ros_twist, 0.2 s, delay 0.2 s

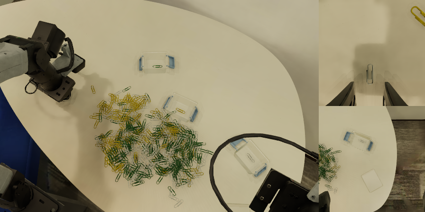R 275 -274 309, 45 0 -90, 2 -100 1, 98. L 282 310 36, 7 2 -100, -2 -100 -2, 29. Camera 131 -103 799, 32 19 -93, 52 -85 0

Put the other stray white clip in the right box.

right_twist: {linear: {x: 0.000, y: 0.000, z: 0.000}, angular: {x: 0.00, y: 0.00, z: 0.00}}
right_gripper: {position: 0.098}
left_twist: {linear: {x: 0.001, y: -0.005, z: -0.001}, angular: {x: 0.00, y: 0.00, z: 0.00}}
left_gripper: {position: 0.030}
